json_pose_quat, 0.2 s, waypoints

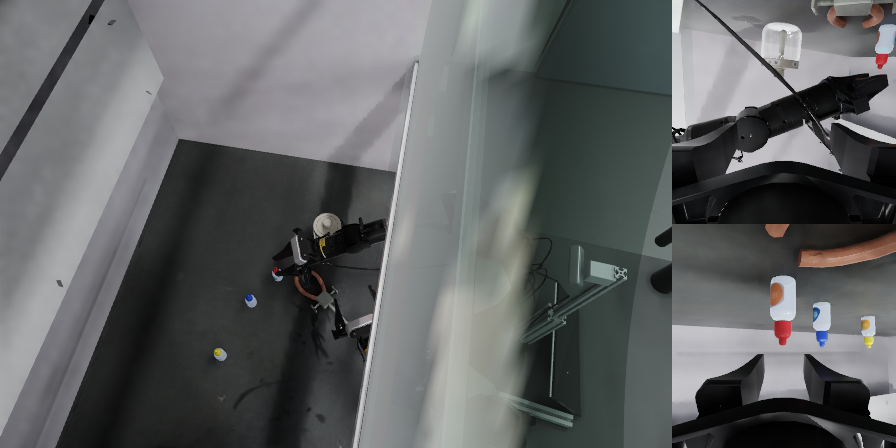R 603 -22 91, 83 38 -41, -42 91 -1, 39. L 387 34 141, 54 -83 -13, 83 55 -9, 86. Camera 352 386 1295, 10 -42 -90, -97 -23 0
{"right": {"position": [0.603, -0.022, 0.091], "rotation": [0.531, -0.181, 0.820, 0.112], "gripper": 0.039}, "left": {"position": [0.387, 0.034, 0.141], "rotation": [0.567, 0.328, 0.675, -0.340], "gripper": 0.086}}

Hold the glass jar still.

{"right": {"position": [0.577, -0.048, 0.135], "rotation": [0.534, -0.168, 0.822, 0.106], "gripper": 0.040}}
